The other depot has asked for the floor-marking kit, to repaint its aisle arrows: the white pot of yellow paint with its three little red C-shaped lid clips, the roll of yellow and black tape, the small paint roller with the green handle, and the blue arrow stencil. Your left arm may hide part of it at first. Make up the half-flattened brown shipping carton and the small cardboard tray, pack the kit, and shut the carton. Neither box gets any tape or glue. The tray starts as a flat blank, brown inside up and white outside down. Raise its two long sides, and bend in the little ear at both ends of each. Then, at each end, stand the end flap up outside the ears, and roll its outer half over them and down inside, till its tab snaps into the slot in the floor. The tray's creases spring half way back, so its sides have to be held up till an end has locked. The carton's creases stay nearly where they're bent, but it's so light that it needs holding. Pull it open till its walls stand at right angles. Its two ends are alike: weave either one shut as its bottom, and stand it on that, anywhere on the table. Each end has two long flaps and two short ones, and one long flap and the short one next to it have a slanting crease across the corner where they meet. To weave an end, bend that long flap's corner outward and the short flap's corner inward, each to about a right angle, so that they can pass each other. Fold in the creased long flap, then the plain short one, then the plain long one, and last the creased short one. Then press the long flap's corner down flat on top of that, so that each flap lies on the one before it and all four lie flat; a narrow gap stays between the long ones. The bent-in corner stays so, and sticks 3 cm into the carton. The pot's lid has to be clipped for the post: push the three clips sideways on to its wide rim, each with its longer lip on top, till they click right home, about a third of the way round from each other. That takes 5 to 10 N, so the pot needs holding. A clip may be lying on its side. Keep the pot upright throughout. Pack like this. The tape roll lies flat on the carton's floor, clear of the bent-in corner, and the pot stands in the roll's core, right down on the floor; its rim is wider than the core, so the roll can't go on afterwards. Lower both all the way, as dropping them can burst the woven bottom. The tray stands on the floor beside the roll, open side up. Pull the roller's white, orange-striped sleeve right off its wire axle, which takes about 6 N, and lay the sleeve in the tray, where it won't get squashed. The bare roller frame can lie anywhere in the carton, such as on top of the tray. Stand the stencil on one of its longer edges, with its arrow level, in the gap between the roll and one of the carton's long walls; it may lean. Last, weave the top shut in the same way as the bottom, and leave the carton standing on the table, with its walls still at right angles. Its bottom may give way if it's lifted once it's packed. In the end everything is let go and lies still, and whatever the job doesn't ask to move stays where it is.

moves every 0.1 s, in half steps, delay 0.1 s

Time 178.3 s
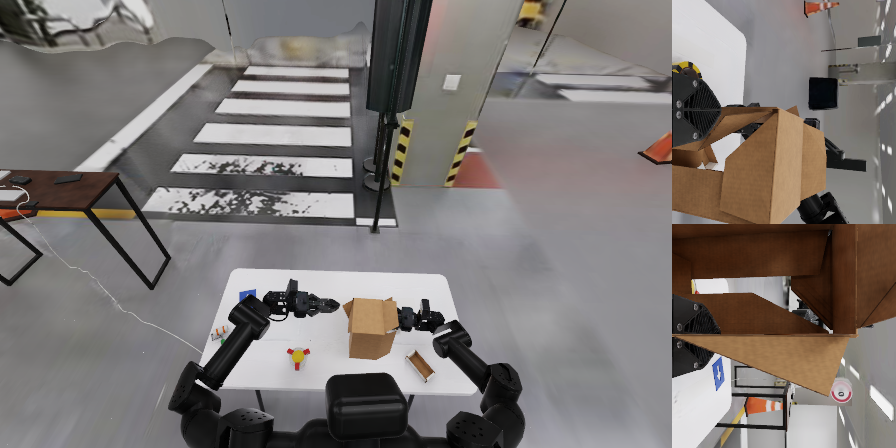C546 R540764382401500511511500599004e622732301 L509745383597523508509499400000e410735300

L502502517
L500502516
L503502515
L503502515
L502500509
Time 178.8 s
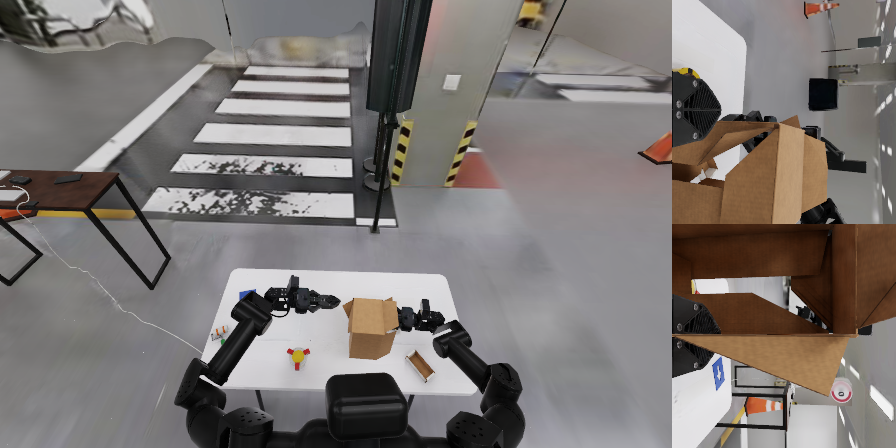C546 R540764382401500511511500599004e622732301 L510746387597523508508499400000e412735303

L501498504
hold
hold
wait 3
L524500495
L546500488
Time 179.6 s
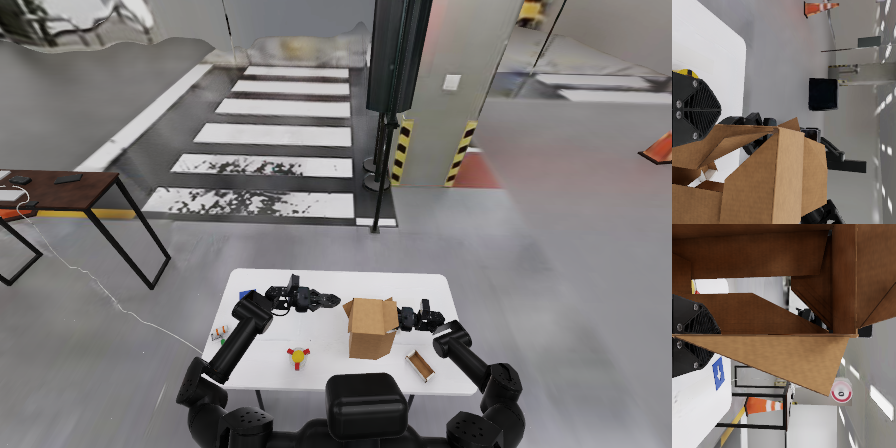C546 R540764382401500511511500599004e622732301 L511745387597523509509500400000e413735303

L530494470
L499486461
L495484460
L512482458
L528484459
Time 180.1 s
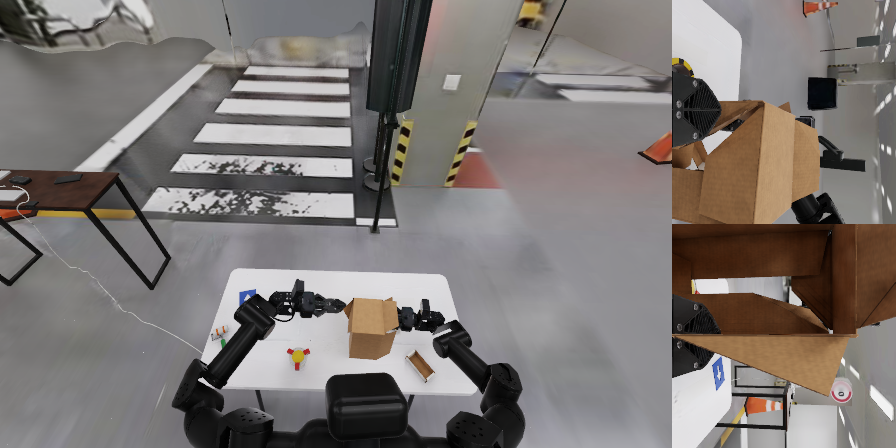C546 R540764382401500511511500599004e622732301 L516742379597523508509500400000e410735300

L533486462
L494480474
L458478484
L445480498
L470490497
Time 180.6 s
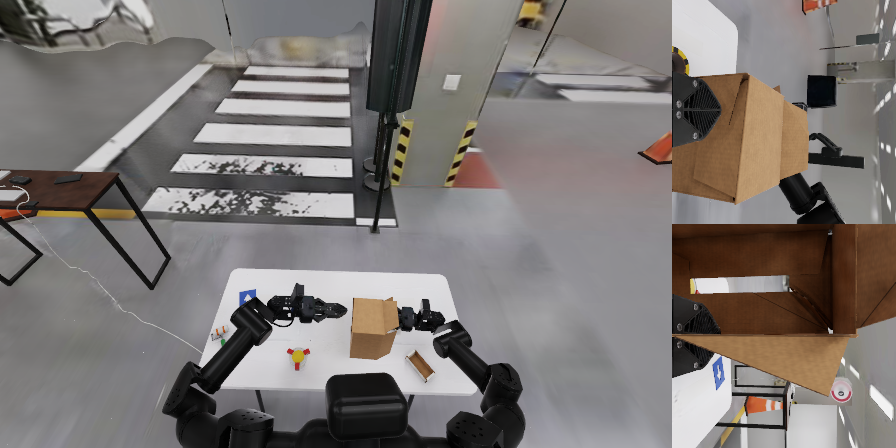C546 R541764382401500511511500599004e622732301 L513738373597523508508499400000e406733297

L476492499
L474490496
L469488499
L476492499e492498488
L482494498e496502489
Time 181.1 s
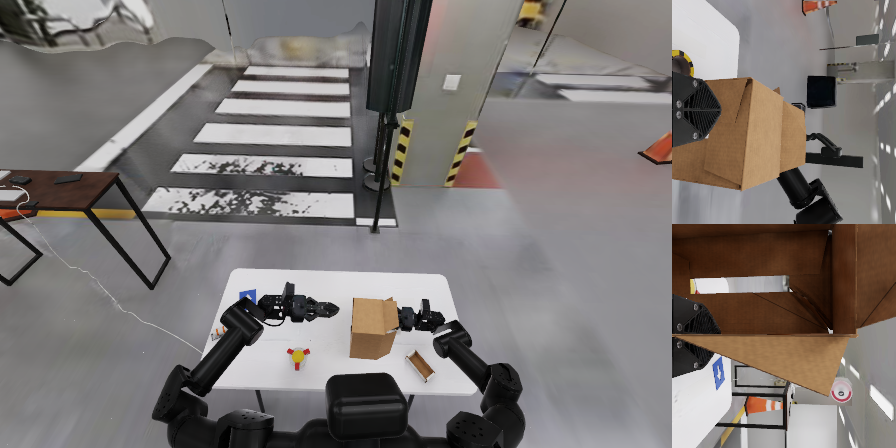C546 R541764382401500511511500599004e622732301 L507735373597523508508500400000e403730294

L486496499
L486496499
L484496498
L484494500
L490496500
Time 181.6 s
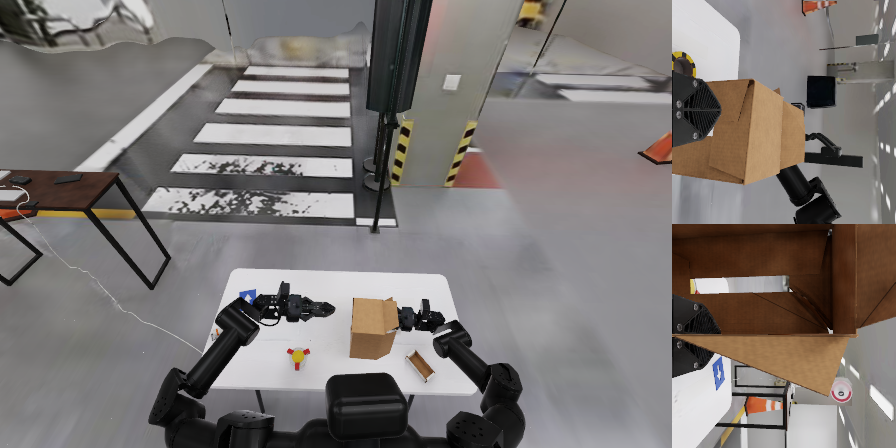C546 R541764382401500511511500599004e622732301 L504734372597523508508500400000e402729293

L494498501
hold
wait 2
L487512495488490508514
L476526488478482514506
L471532483476482517506
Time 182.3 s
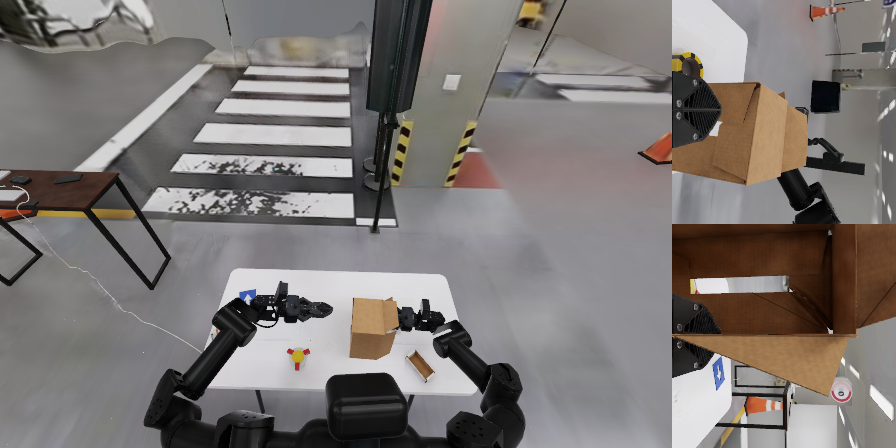C546 R541764382401500511511500599004e623731301 L501736372595528513515492401006e399726291

L473532482474482517500
R497506497500500484497 L473530484474480517500
R495512497499500467497 L471530483473480518500
R497506495498498463497 L471532483473482518506
R491506494498498463497 L473530484476482517506
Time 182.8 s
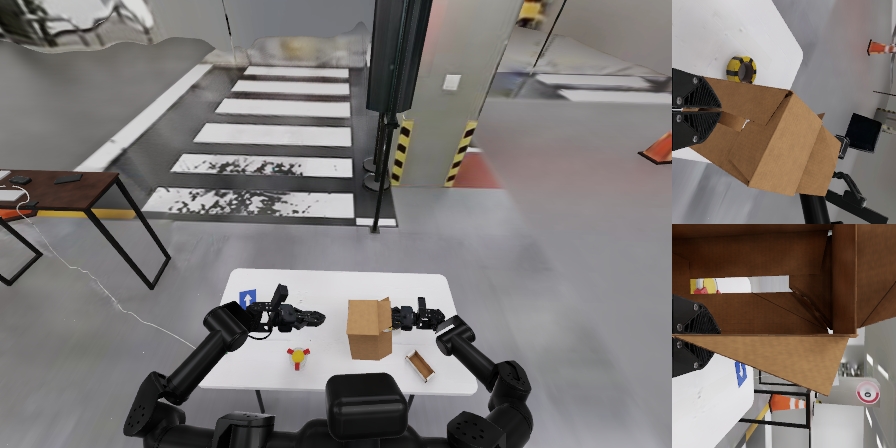C546 R540767382402519511511500599004e627725301 L494745368587546519535472410006e394719287

R490508491499496461497 L473530485478480517509
R492504492501496461497 L471532485478480517506
R493504494500498463497 L470534487477482519510
R491506494498498463497 L470538487479482520507
R491506494498496463497 L472540489481484520513
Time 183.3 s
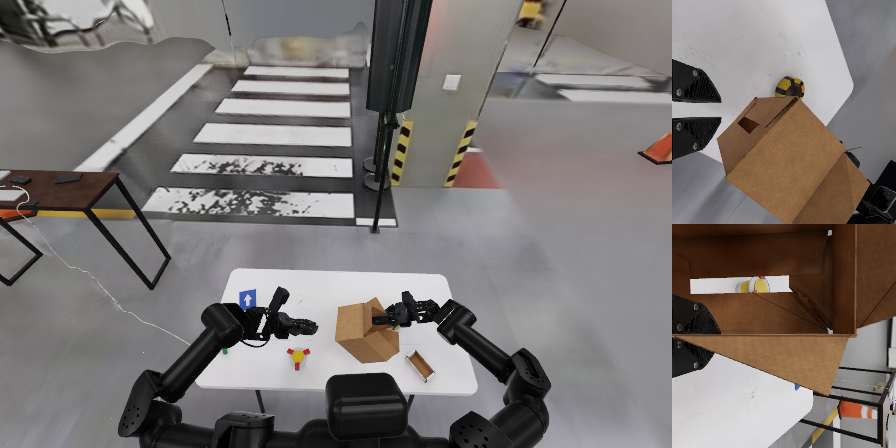C546 R539771380415552509510498599004e631714303 L486754364574563523555462425018e393716288

R491504494501496461497 L470548487481484522510e508506518
R489506493501498461497 L472552489482484523518
R487506493498496463497 L472556487484486523513
R487510493498496463497e470488540 L472562489486488525523
R489512493498496463497e465490543 L472566489487488528517
